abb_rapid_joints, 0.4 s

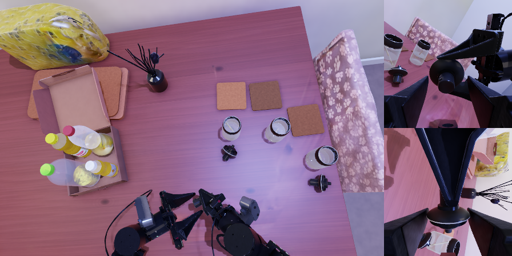R joints 52 86 53 4 5 101, 284 42 163, 60 64 -49, 44 25 86, 55. L joints -25 86 15 71 37 -32, 267 69 167, 48 -88 0, -76 -41 50, 55. Camera 298 -5 851, 25 12 -96, 1 -99 -12
T_ROB_R: MoveAbsJ [51.8,86.3,53.1,3.6,4.8,101.5], vmax, fine, tool0;
T_ROB_R: g_MoveTo 55.2;
T_ROB_L: MoveAbsJ [-25.4,85.6,14.9,71.4,37.4,-31.5], vmax, fine, tool0;
T_ROB_L: g_MoveTo 55.0;

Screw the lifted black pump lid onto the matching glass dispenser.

T_ROB_R: g_MoveTo 13.8;
T_ROB_L: MoveAbsJ [-25.4,85.9,14.9,71.5,37.3,-31.6], vmax, fine, tool0;
T_ROB_L: g_MoveTo 0.0;
